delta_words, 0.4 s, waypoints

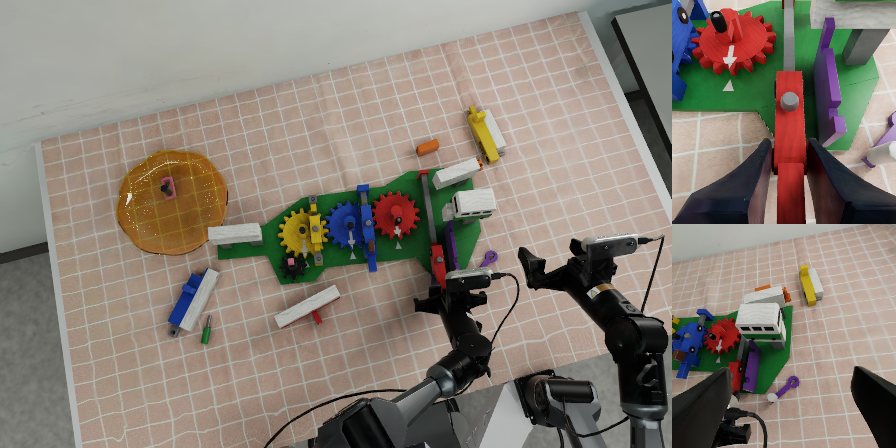R 375 921 197, -22 69 69, 97 13 18, 92. L 223 1127 177, -8 71 70, 99 0 11, 26. Camera 1180, 0 97 26, 100 0 0

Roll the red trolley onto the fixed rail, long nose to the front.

R left 1 ccw 1 close 1 L left 2 away 14 tipnear 1 close 26
